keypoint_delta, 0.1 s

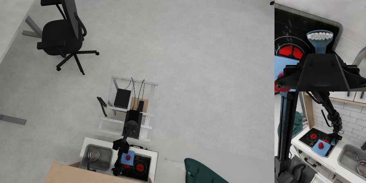R -148 1348 -193, 1 100 1, -100 1 -9, 26. Camera 1434, 0 94 33, 100 0 0

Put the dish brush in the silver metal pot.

R476494512474500497526500500
